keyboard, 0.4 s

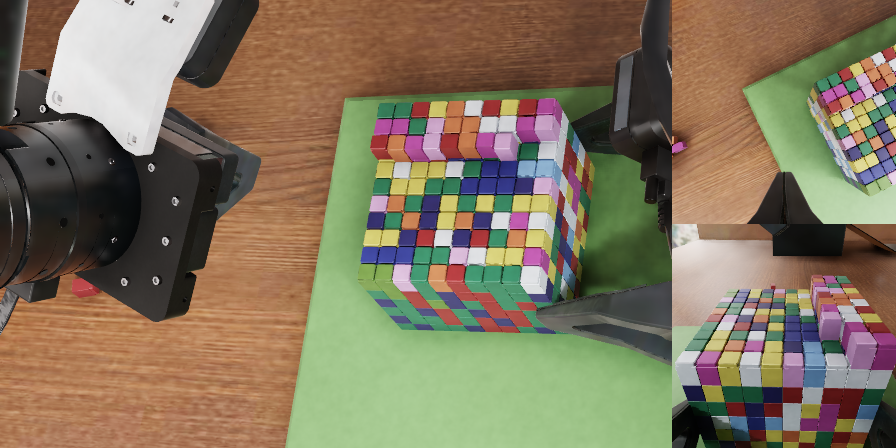R -151 670 336, -98 14 17, 17 0 99, 81. L -279 595 350, 32 83 46, 81 1 -58, 0. Camera 698, -33 83 44, 93 37 0

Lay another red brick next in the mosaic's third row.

R> x2 L> a31 f5 w2 k8 e10 j9
